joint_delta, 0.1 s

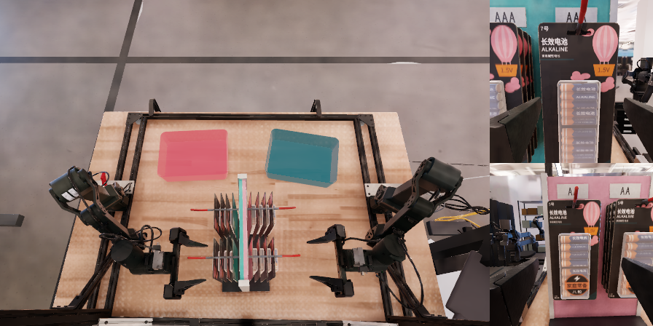R joints 60 95 23 89 58 -14, -211 -170 224, -1 99 17, 100 1 -1, 79. L joints -51 105 32 88 -52 12, -220 117 219, 2 -98 19, -100 -2 0, 79. Camera -312 -7 1026, 42 2 -91, 1 -100 -1

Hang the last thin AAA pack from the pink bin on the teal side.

R500500500500500500501 L479488482512481507501
